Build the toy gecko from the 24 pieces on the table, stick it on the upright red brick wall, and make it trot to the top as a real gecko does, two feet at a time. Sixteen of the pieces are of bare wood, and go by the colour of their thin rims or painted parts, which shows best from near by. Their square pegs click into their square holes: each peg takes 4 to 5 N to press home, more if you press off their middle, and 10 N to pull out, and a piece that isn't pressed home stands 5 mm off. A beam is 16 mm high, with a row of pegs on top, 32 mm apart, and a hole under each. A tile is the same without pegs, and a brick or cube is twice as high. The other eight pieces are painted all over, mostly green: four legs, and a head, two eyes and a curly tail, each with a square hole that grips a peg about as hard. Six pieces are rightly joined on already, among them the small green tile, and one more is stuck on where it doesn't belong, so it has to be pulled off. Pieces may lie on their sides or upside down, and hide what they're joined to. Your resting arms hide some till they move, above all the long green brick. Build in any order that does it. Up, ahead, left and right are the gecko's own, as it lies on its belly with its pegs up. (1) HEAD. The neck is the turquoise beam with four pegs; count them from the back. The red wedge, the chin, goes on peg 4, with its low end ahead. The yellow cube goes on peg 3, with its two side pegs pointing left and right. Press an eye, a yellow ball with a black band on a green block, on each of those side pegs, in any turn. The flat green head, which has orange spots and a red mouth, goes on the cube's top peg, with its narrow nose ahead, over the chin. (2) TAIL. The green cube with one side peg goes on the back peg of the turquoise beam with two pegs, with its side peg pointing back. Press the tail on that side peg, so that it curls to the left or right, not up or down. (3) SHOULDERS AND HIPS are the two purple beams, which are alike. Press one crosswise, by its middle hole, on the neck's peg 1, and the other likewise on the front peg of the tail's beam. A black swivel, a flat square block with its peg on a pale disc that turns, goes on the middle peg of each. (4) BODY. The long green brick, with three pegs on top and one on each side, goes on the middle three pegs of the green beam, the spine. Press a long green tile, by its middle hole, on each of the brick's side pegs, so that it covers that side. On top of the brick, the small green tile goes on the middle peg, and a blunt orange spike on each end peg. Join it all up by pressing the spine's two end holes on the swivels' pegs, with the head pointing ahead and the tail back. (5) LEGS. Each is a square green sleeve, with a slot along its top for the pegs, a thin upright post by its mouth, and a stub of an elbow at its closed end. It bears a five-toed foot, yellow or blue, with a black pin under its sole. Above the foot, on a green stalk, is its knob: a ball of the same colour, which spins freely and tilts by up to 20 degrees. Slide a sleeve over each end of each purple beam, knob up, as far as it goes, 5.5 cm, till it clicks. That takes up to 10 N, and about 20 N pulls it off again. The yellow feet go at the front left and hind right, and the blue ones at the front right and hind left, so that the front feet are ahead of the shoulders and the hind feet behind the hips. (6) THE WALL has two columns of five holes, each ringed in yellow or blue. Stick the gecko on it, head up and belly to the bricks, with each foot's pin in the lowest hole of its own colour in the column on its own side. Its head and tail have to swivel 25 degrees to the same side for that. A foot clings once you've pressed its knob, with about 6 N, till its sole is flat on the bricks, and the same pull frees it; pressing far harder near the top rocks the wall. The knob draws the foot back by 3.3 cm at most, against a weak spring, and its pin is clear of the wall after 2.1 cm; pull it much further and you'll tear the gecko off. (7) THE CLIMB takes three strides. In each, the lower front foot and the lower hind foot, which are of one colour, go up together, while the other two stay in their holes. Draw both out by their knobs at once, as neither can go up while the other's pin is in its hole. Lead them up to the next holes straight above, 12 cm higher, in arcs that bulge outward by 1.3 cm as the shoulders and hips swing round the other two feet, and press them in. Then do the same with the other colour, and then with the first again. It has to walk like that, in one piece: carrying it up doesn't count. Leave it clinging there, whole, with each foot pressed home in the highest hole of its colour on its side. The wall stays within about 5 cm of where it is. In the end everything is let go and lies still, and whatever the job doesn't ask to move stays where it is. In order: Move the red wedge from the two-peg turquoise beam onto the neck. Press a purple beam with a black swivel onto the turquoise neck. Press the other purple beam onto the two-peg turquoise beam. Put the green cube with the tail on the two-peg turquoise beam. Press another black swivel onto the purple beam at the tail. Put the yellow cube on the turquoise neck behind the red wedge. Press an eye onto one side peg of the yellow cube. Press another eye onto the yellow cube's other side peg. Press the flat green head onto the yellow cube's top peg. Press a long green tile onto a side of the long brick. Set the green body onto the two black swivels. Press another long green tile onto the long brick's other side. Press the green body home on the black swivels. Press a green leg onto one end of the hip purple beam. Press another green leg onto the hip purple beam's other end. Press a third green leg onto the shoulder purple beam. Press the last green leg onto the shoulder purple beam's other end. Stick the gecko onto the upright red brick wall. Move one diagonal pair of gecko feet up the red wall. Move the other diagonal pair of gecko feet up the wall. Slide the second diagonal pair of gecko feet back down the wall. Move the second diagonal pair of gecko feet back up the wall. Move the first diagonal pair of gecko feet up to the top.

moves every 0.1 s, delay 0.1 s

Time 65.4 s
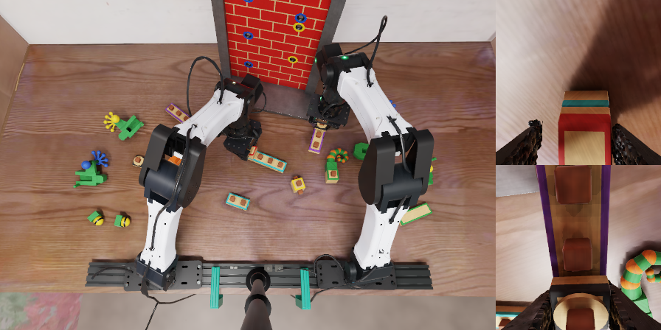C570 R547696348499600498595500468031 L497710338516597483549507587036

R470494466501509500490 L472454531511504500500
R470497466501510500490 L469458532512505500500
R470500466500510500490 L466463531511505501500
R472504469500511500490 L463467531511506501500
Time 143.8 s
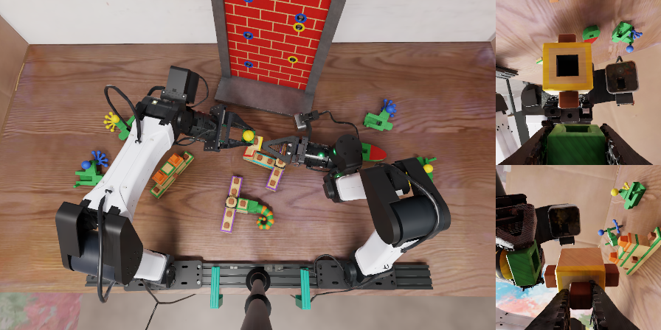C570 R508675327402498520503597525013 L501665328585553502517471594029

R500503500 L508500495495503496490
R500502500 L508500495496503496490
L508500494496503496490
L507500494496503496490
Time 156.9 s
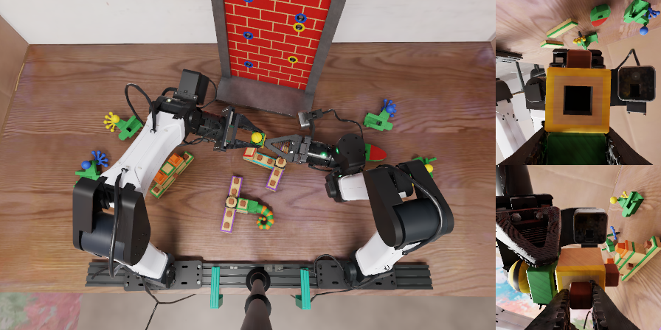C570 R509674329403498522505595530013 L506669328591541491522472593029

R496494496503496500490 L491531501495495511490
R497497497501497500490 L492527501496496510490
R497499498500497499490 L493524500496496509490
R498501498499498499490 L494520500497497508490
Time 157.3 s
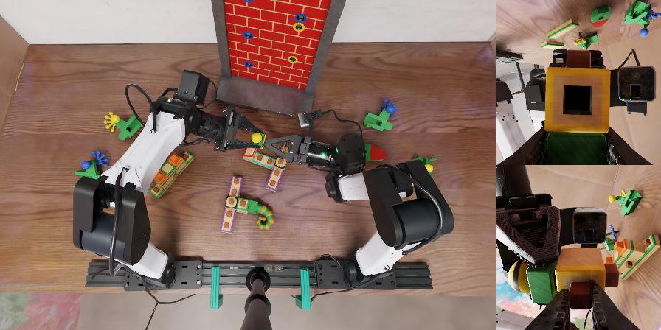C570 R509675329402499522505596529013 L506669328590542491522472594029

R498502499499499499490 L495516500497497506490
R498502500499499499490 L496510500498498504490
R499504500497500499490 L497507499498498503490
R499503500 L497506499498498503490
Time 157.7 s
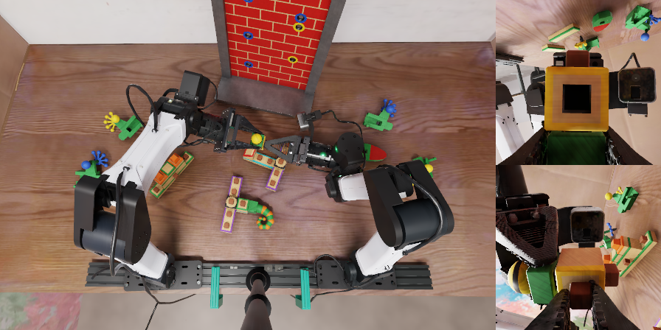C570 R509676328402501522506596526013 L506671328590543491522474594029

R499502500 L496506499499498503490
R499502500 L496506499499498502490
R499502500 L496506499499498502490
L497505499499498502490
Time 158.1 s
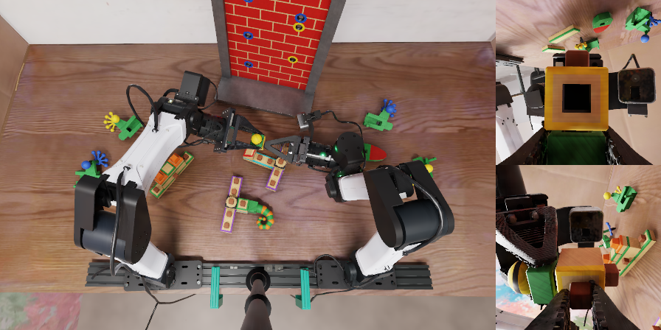C570 R509676328402501522507597525013 L506671328590543491522474594029

L497505499499499502490
L496504499
L497504499
L497504499
L497503499
L497504499
L497504499
L497503499
L497503499
L497503499
L497503499
L497503499499499502514
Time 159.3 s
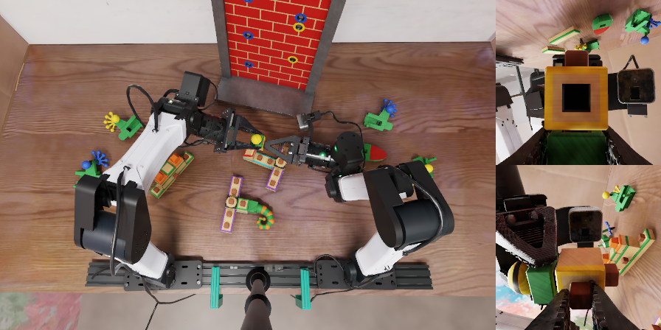C570 R509677328402501522507597524013 L506671328589544492521474594029

L497503499499499502514
L498502499500499501510
L500500498
L500499497
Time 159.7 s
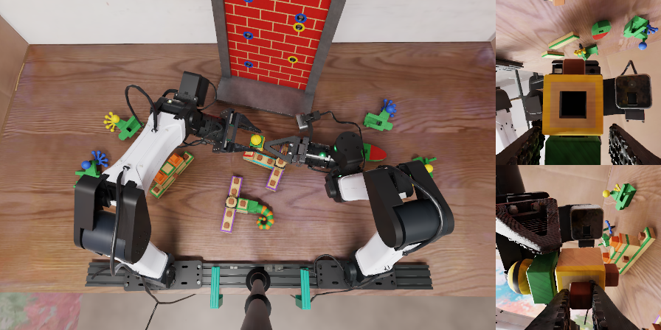C570 R509677328402501521507597524013 L505672329589546493521475595041

L501499496
L501496496499501497500
L501494496499502496500
L501491495498502494500
L502489495499503493500
L503489495499503493500
L503491495499502494500
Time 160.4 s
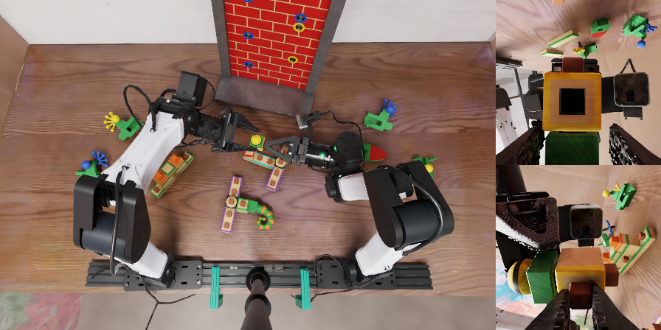C570 R509677328402501521507597524013 L505672329589544493520475595041

L503492496499502495500
L503493496499502496500
L503493496499502496500
L503493496499502496500
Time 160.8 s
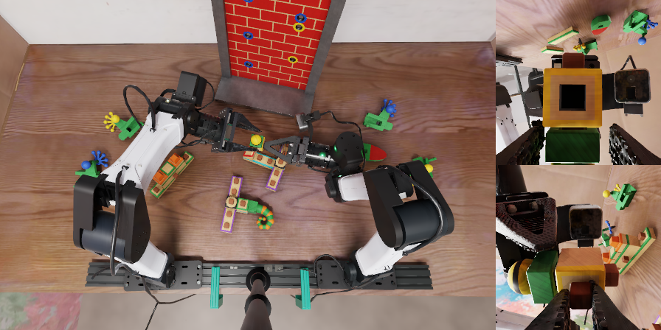C570 R509677328402501521507597524013 L505671329590543492520475595041

L503493497499502496500
L503494497499502496500
L503494497499502496500
L503493497500501496500
L502493497500501496500
L502493496499501496500
L502493495499501497500
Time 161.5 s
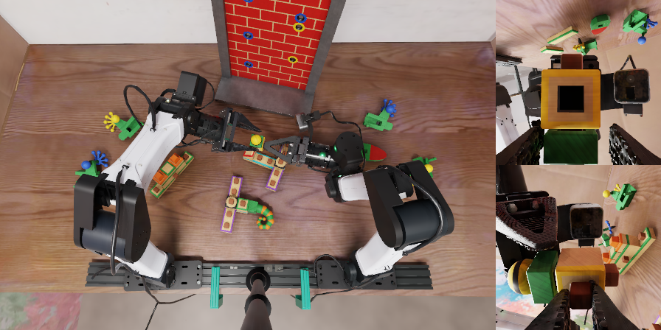C570 R509677328402501521507597524013 L505671329590543492520474594041

L502493495499502497500
L503493495499502496500
L503493496499502496500
L503493497500501496500
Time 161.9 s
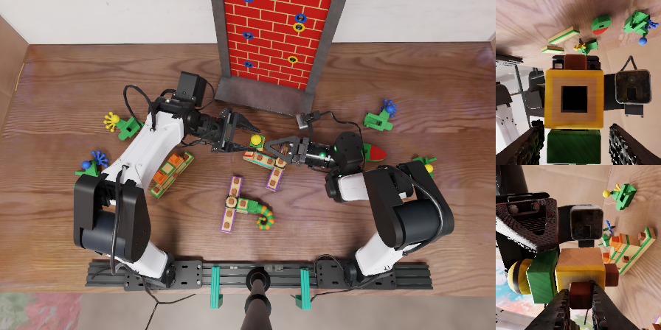C570 R509677328402501521507597525013 L505672329590543492520475595041

L503493497500501496500
L503493496499501496500
L502494495498501497500
L502493495498501497500
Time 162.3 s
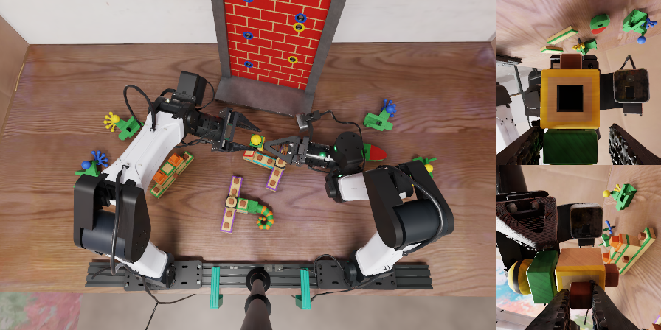C570 R509677328402501521507597524013 L505671329590543492520474594041

L503493495498501497500
L503493494499501497500
L503493494499501498500
L503493493
L504492493
L504492493499501499500
L503492493
L503492493
L503492494
L503491494
L503491494
L503491494
L503491494
L503491494
L503491494
L503491494
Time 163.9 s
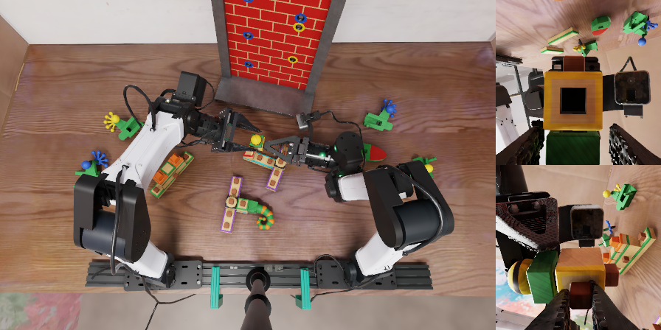C570 R509677328402501521507597525013 L505671329590543492520475595041

L503493495
L502496496
L501498497
L501499498
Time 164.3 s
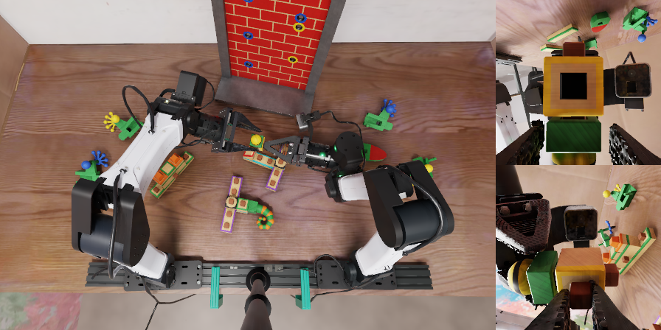C570 R509676328402501521507597525013 L505670328590543493520474594041

L501499498
L501499498
L501499498
L502499498
L501499498
L501499498
L501499498
L501499498
L501499498
hold
L501499499500501499477
L501500499500500500477
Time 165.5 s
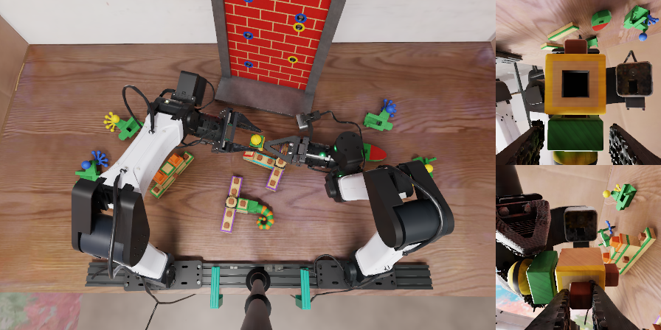C570 R509676328402501521507597525013 L505669328590542492520474594030

L500500499500500500489
L500500499500500500491
L500500500500500500491
L501501500500500500491
L501501500
hold
L500502501
L499503502
L496512503499498504490
L494522504498497508490
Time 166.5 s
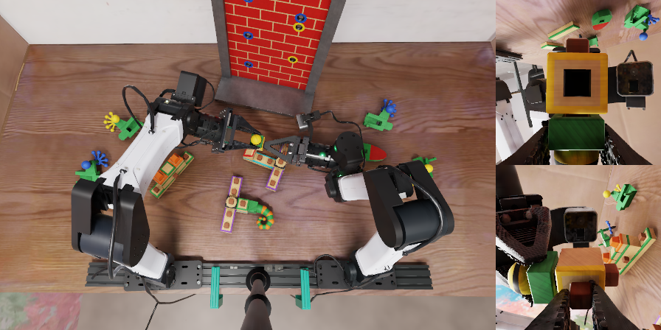C570 R509676328402501521507597525013 L505669328590542492520475595028

L491532505497496512490
L488541506496495515490
R499491499506499501490 L488539507496495514490
R498482497511497503490 L489538507496495514490
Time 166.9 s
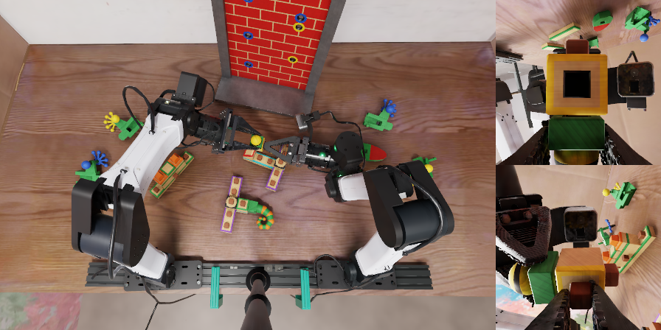C570 R509677328402502520507597524013 L505670327590543492520475595028

R497474496515496503490 L492528506497496510490
R496467494519495504490 L495519505498497506490
R496469494518496503490 L497512504498498503490
R496473494516495502490 L499507503498499501490
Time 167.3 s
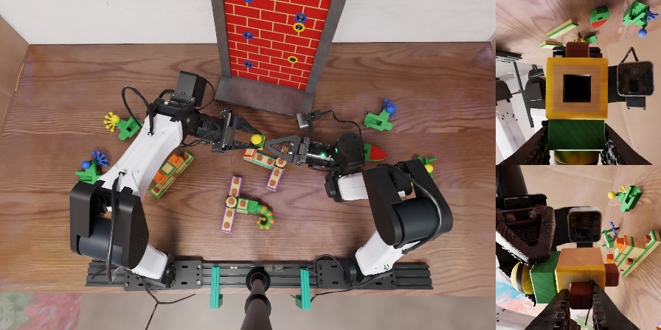C570 R509674328402498521504595530013 L505667327591541493520471593028

R495478494514495501490 L499512504496499502490
R496485496510496500490 L498513504496499502490
R497490497506497500490 L498513504496499502490
R498494498504498499490 L499513504496499502490
R498494498504498499490 L499513503496499502490
R498497499502499499490 L499513503496499502490
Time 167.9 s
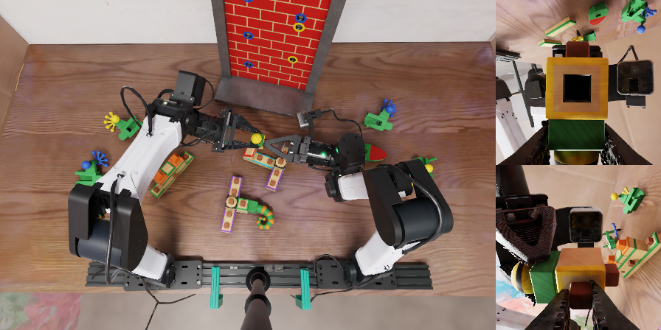C570 R509674328402498520504595529013 L505667327591541493520471594028

R498500499501499499490 L499513503496499502490
R499503500499500499490 L499512503496499502490
R499505500498500499490 L499512503497499502490
R500508500497501499490 L499512503497500502490
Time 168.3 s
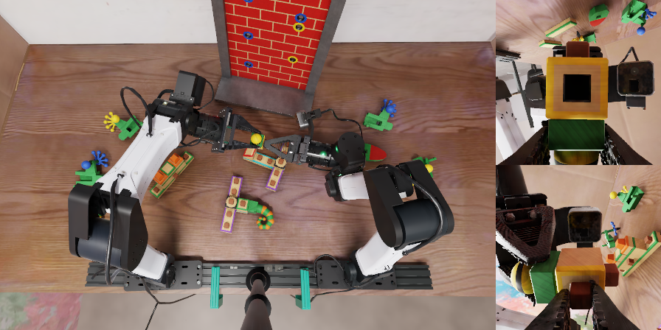C570 R509674328402499520505596528013 L505668327591541493520472594028

R500509501496501499490 L499511503497500502490
R500509501496501499490 L499511504497500502490
R500508501496501499490 L499510504
R500508501497502499490 L499510504
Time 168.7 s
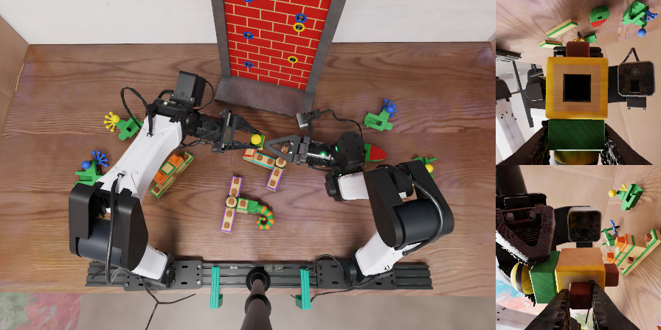C570 R509675328402499519505596527013 L505668327591542493520473594028

R500507502497502499490 L500509505
R500507502498502499490 L500509504
R500506502498502499490 L499508504
R500506502 L499508504
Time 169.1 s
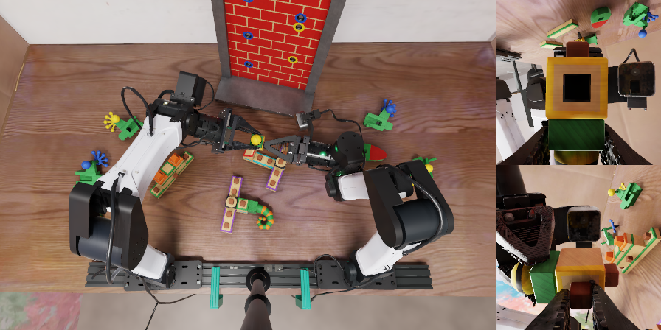C570 R509675328402500519505596527013 L505668327591542493520474594028

R501506502 L500508504
R501506502 L500507504
R501506502 L500508504
R501506502 L500508504
R500506502 L500507504
R501505502 L500507504
R501505502 L500507504
R501505502 L500507504
R501505502 L500507504
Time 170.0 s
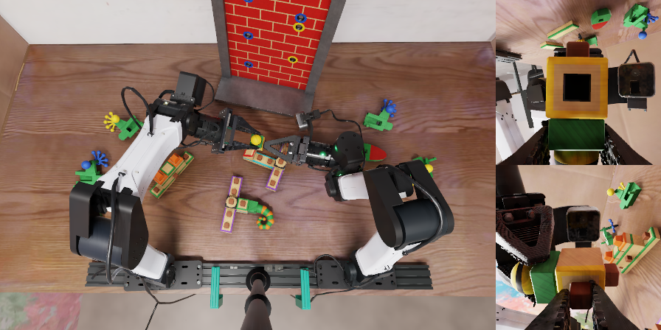C570 R509675328402500519505596526013 L505669327590542493520474595028

R500504501 L500506504
R500504501 L500505504
R501504501 L500505504
R501503501 L500504504
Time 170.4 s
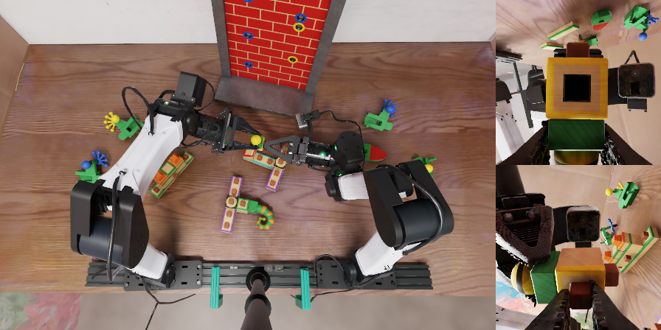C570 R509676328402501519506597525013 L505669327590542492520474595028

R500502501 L500503503
R500502501 L500503503
R500502500 L500503503
R500502500 L500503503
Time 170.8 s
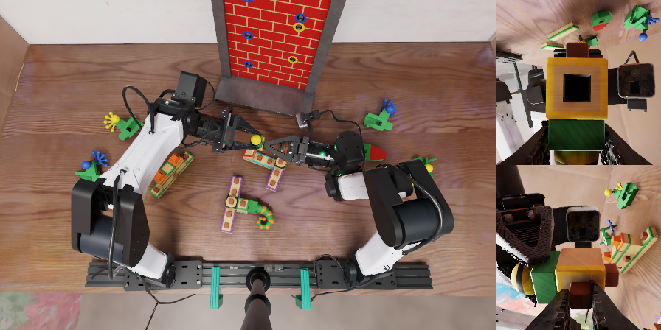C570 R509676328402501520506597525013 L505670328590542492520474595028

L499503502
L499502502
L500502502
L500502503
L500502502
L500502502
L499502502
L499502502
L500502502
L500501502
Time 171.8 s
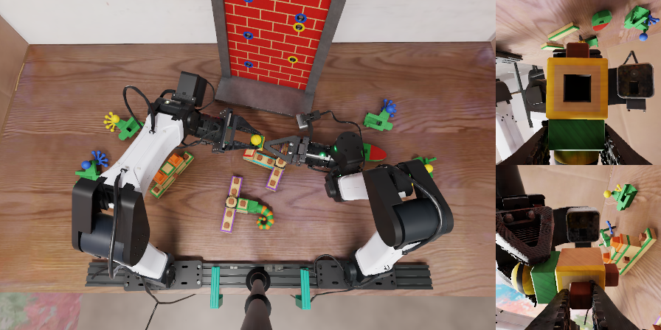C570 R509676328402501521506597525013 L505670328590542492520474595028

L499501502
L499501502500499500517
L499501502501499500517
L499502501500499501512
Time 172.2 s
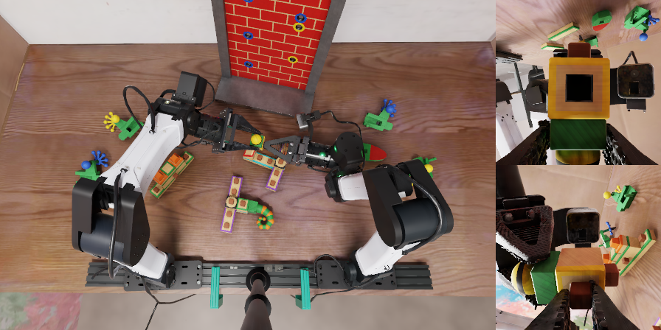C570 R509676329403501522507597525013 L505670328590542492520474595043

R500500497 L499501501
R500500497 L499502501
R500500497 L499501501
R500500497 L499502501
R500500497 L499501501
R500500497 L489497502
R499500497 L479492503
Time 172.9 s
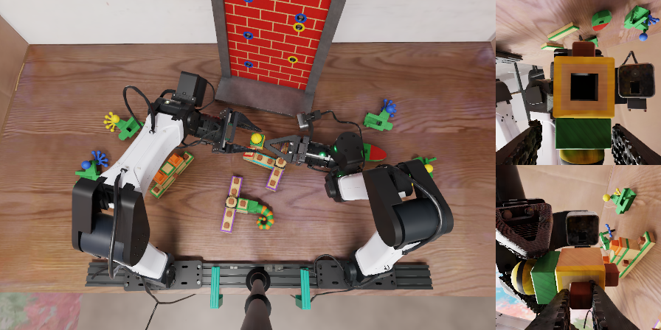C570 R509676329403501523507597525013 L505670327590542491521476595044

L472486507503500500500
L469483512507500498500
R501500502 L468492505511502500506
R501500502 L465501497513503503506
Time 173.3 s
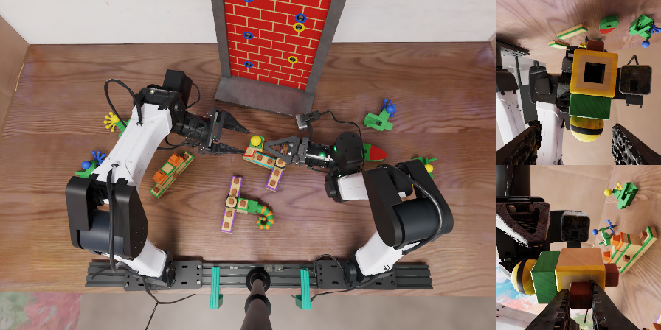C570 R509676328402501520506597525013 L496668326589544490519483597046

R501500502 L473504496512503503500
R501500502505501499490 L471508493514503508500
R501500502512501497490 L467511487514504513500
R501500502514501497490 L465512484512503515500
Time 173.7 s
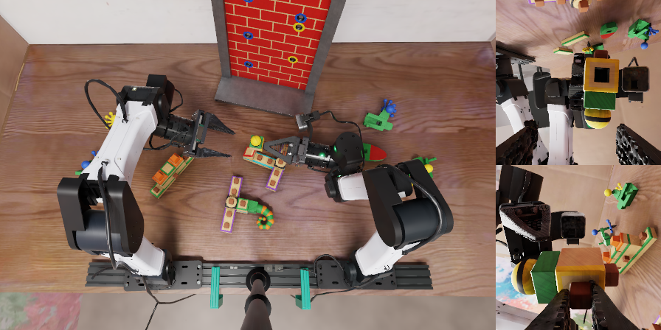C570 R509677328402501520507596529013 L486669324587548491522478595050

R501500502517501496490 L462513482513504518500
R501499502519501496490 L460515480513504519500
R501499501518500496490 L462515481511504518500
R501499501519500496490 L461515480511504519500
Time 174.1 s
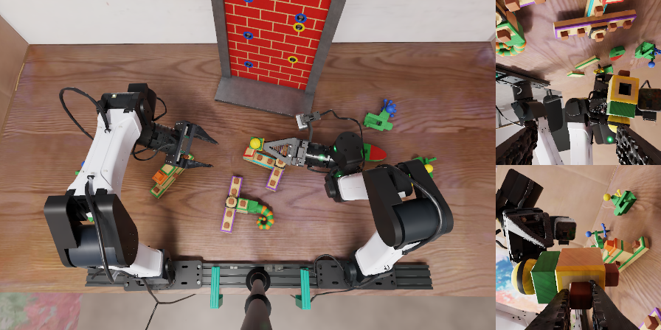C570 R509677328402501520510589544013 L476672318579561495528472592050

R501499501520500496490 L459516478510504520500
R501498501519500496490 L462515479509504519500
R501499501520500496490 L461515479509504520500
R500498501521500496490 L459517478509504521500
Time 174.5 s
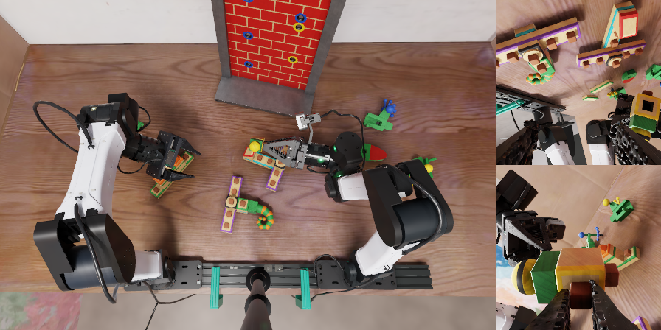C570 R509677328402501520513581557013 L466675314569572498533470589050

R500498501518500497490 L462515479507504519500
R501499501519500496490 L460515478507504520500
R501499501520500496490 L458516477508504521500
R501500501518500496490 L462515479507504520500
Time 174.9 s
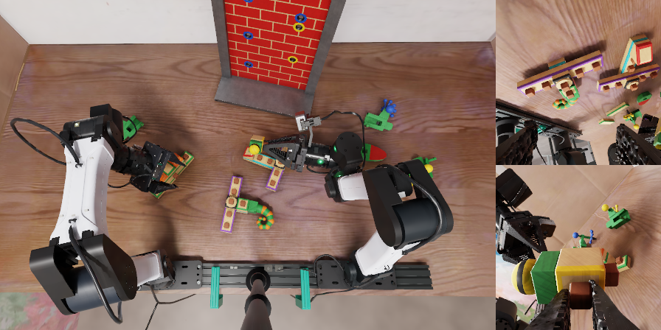C570 R509677328402501520516569571013 L456678308557582503540469586050

R501500501519500496490 L461514479507505521500
R501500501521500496490 L458516478507505522500
R500500501518500496490 L462514481506504519500
R500500501519500496490 L461514480506505521500
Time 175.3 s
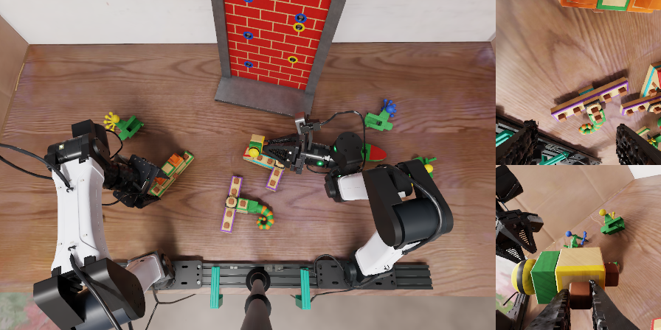C570 R509677328402501520518553583013 L445682302542590509546470584050

R501500501520500496490 L459516480507505522500
R501500502517500496490 L464513481505504519500
R501500502519500496490 L463513480505504520500
R500499501521500496490 L460515479506505522500
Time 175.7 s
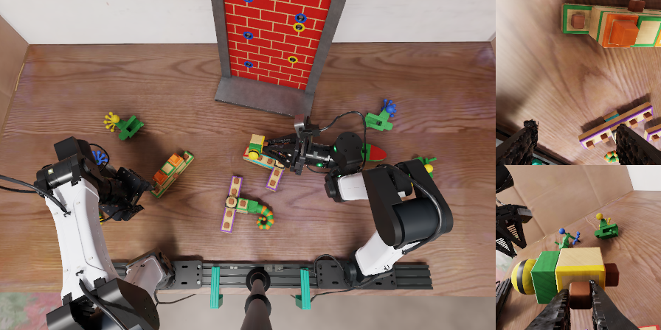C570 R509677328402501520519537591013 L435685297527595516553472580050

R500499501517500496490 L467513481504504519500
R501499502519500496490 L466512480503505520500
R501499502521500496490 L461514479504505522500
R501498502518500497490 L469512481502504518500
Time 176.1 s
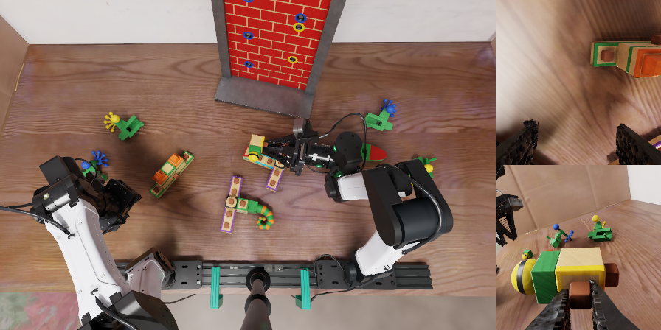C570 R509677328402502520520519596013 L425688293511597523558475577050

R500499501519500496490 L469512481502505519500
R500499501521500495490 L464514481504505522500
R501499502525500495490 L461516478505505525500
R501498502527500495490 L463516478504506525500
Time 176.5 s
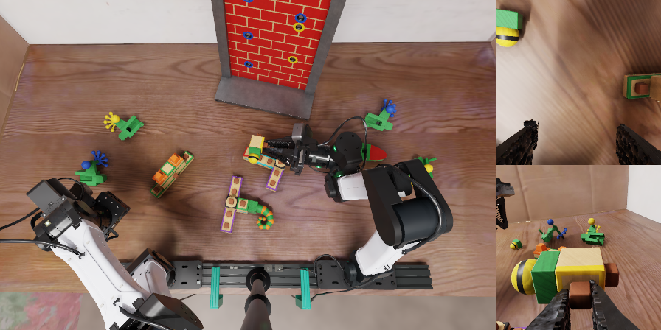C570 R509677328402502520520499598013 L414692288492595532563481575050

R501498502528500495490 L466517481503506524500
R500499501527500494490 L470518484503507523500
R500499501520500496490 L483513490502506516500
R501499502519500496490 L488513496501506513500
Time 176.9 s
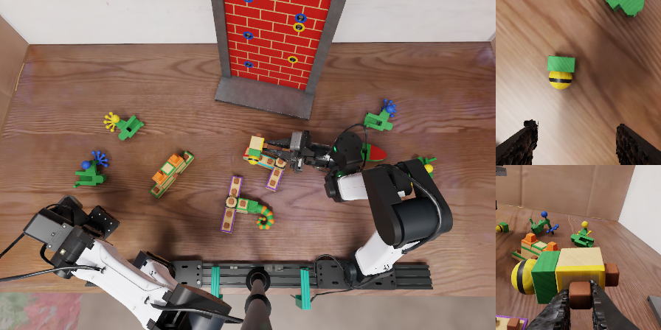C570 R509677328402501520519473594013 L403697283469587539568492573050

R501498502518500496490 L487513500503505512500
R500498502517500496490 L488515499503503511500
R500498501515500497490 L493516499501502506500
R501496502514500498490 L495513501500501503500
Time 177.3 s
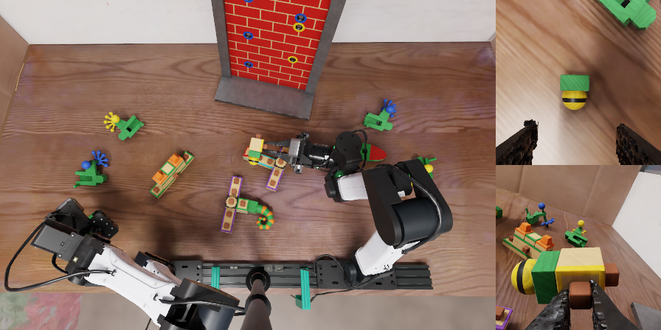C570 R509678328402502521518457589013 L398701284460580544572498569050

R501496502512500498490 L495511501
R501497502510500499490 L496511501
R500497501509500499490 L496511501
R500498501508500499490 L497511501
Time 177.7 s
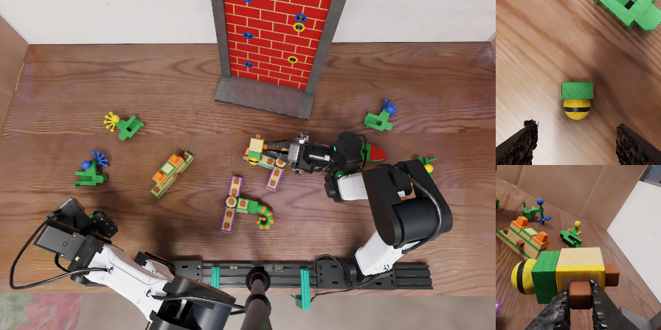C570 R509677328402501521517446582013 L396703285459579545573499568050

R501499502507500499490 L497511500
R501499502512500497490 L498509498
R501499502518500496490 L498506497
R500498502523500495490 L499504497
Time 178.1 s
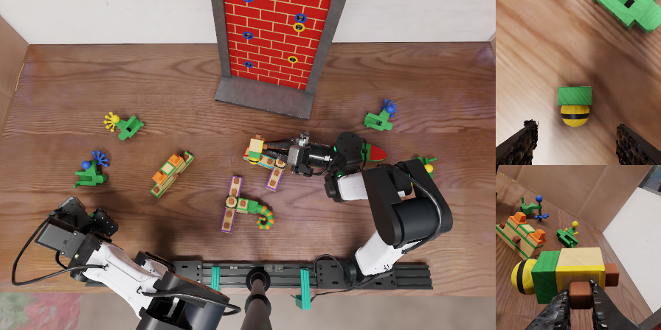C570 R509677328402501521515439578013 L396705286460579545574499568050

R500497501526500495490 L498504497499498501500
R500497502527500495490 L498503496498497501500
R501497502527500495490 L498504496498497501500
R501497502528500494490 L498503496499497501500
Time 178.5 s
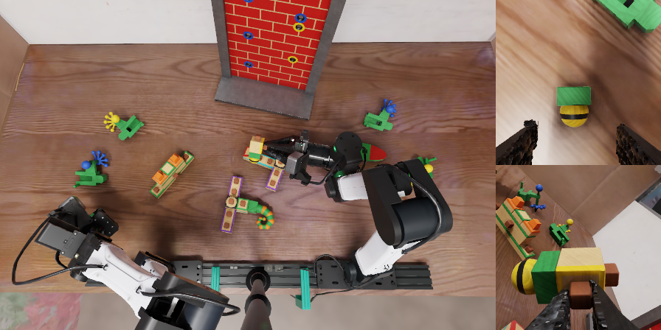C570 R509677328402502521512421561013 L396705286460580545574499567050

R501498502528500494490 L498503496499497501500
R500497502528500494490 L498503496499497501500
R500496502528500495490 L498503496499497501500
R501496502528500495490 L498503496499497501500
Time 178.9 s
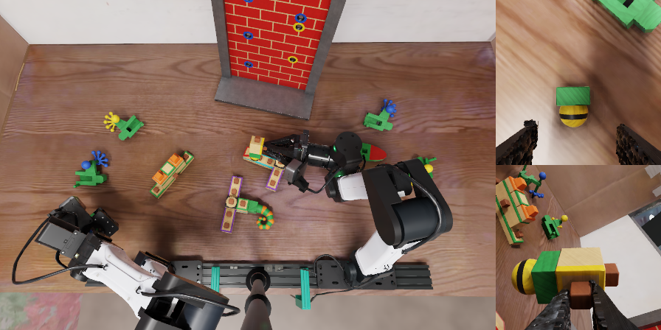C570 R509678328402502521506406535013 L396705286460580545574499568050

R501496502528500495490 L498503496499497501500
R501497502528500494490 L498503496
R500497502528500494490 L498502497
R500497502529500494490 L499501498
